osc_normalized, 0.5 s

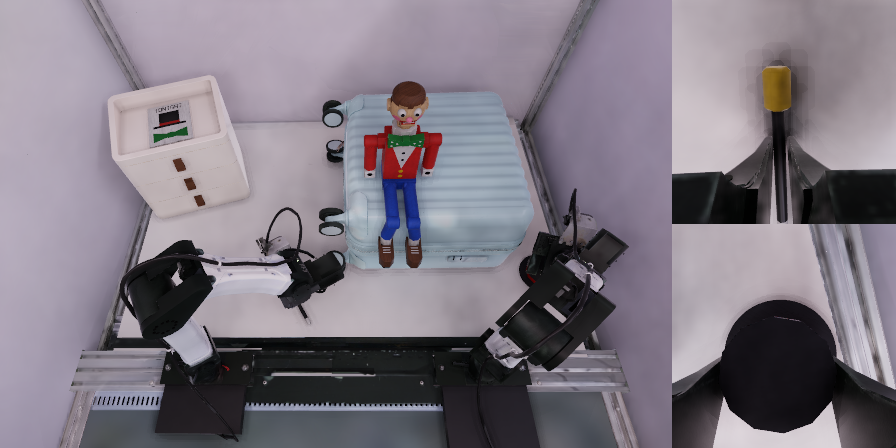R 238 -500 52, 68 -17 -71, -26 -97 -1, 72. L 180 124 21, 47 28 -84, 51 -86 0, 9. Camera -198 -24 971, 52 4 -85, 1 -100 -4

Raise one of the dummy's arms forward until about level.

[0.000, -0.002, 0.006, -0.001, -0.014, 0.002, -1.00, -0.006, -0.006, 0.000, 0.000, 0.014, 0.000, 0.19]
